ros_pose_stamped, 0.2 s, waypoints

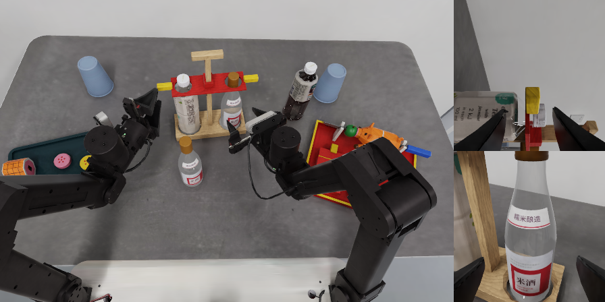R 433 -77 106, 84 50 -21, 51 -86 0, 80. L 421 134 197, 93 -38 0, 1 0 100, 40. Camera -2 -12 747, 46 -3 -89, -1 -100 3
right_pose: {position: {x: 0.4326, y: -0.0770, z: 0.1056}, orientation: {x: -0.751, y: -0.206, z: -0.605, w: 0.165}}
right_gripper: {position: 0.0796}
left_pose: {position: {x: 0.4212, y: 0.1343, z: 0.1967}, orientation: {x: 0.586, y: 0.398, z: 0.392, w: 0.586}}
left_gripper: {position: 0.0404}

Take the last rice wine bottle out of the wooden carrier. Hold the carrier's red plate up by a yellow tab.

right_pose: {position: {x: 0.4398, y: -0.0722, z: 0.1048}, orientation: {x: -0.749, y: -0.206, z: -0.606, w: 0.168}}
right_gripper: {position: 0.0800}
left_pose: {position: {x: 0.4284, y: 0.1313, z: 0.1973}, orientation: {x: 0.586, y: 0.397, z: 0.392, w: 0.587}}
left_gripper: {position: 0.0399}
